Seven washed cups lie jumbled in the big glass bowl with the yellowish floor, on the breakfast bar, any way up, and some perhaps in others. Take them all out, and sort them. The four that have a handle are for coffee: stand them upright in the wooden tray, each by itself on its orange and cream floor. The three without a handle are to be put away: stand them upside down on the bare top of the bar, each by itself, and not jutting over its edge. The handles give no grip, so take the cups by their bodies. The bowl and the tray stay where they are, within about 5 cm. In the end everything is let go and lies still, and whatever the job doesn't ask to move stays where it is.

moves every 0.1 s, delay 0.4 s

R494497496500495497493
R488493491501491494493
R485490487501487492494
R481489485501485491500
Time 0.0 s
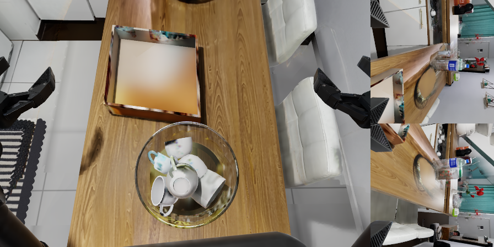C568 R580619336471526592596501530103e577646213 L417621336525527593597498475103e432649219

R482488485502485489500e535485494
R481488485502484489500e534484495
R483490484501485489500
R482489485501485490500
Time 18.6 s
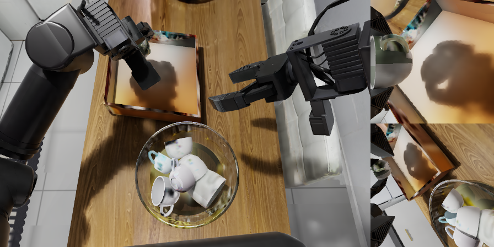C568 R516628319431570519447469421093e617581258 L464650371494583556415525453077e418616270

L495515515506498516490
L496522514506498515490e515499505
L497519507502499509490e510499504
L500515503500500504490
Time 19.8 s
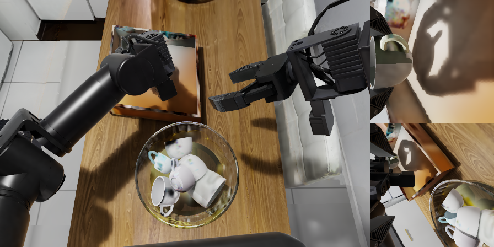C568 R516628319431570519447468421093e617581258 L459666382461565565414499449077e430616274

L500508500
L500506500e498497501
L500503500501500501518e497497502
L498499501501501502518
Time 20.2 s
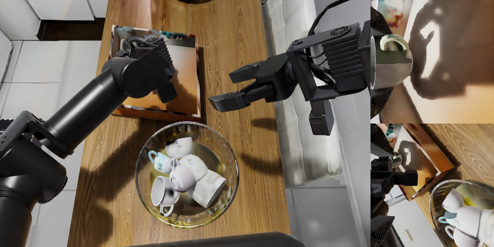C568 R516628319431570519447468421093e617581258 L459669382461565565414499449077e431617274

L498499501500501501516
L499499501500500501508
hold
hold
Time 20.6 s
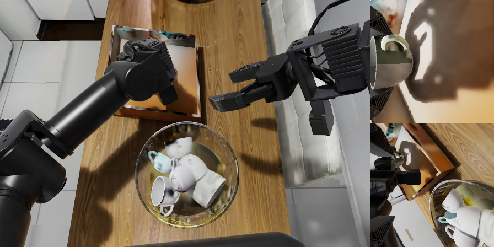C568 R516628319431570519447468421093e617581258 L459670381461564566414499449086e431617274

hold
hold
hold
hold
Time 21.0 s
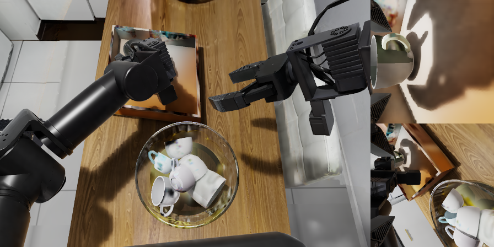C568 R516628319431570519447468421093e617581258 L459670382460564566414498449094e430616274

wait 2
L500483500
L500467500
L505453495501504498488
L509451486500508497488
L514456474499513496491
L519461465499517495500
L517474465499516496500
L513484469498513497500
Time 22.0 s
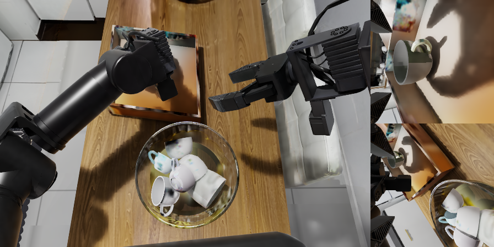C568 R516628319431570519447468421093e617581258 L462655378465566567411499454086e424613274

L512489470498512498500
L506492482499507499500
L507497480499507499500
L512498472498510498500
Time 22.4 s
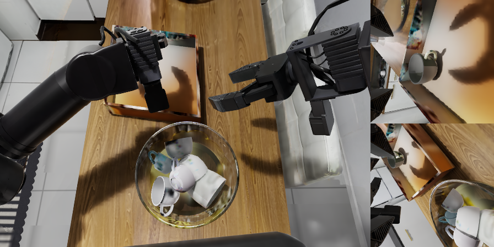C568 R516628319431570519447469421093e617581258 L470643364485569570403504476083e413611271

L515498467497512498500e481495489
L508499480498507499500e486494494
L507499480499507499500
L511499471498511498500
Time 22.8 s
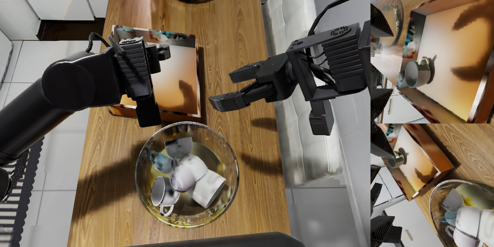C568 R516628319431570519447469421093e617581258 L474641354496571570401505489083e407611268

L513501465498512498500
L507501478499507499500
L507501477498508499500
L510500470497510499500
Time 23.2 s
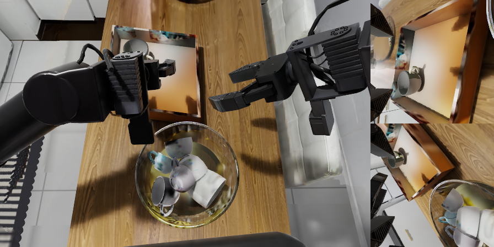C568 R516628319431570519447469421093e617581258 L479640343507573568400507502083e402609265

L511500465497511499500
L508501476498508499500
L506501477498507499500
L508502469497509499500
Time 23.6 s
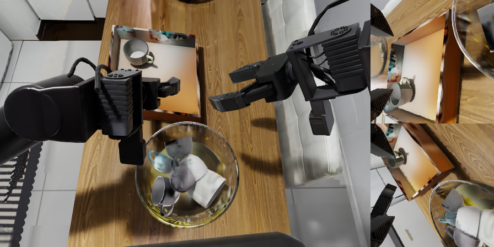C568 R516628319431570519447469421093e617581258 L483640332516575564402509515083e398609261

L509502464497511499500
L505501476498507499500
L504502476498507499500
L506504468497510499500
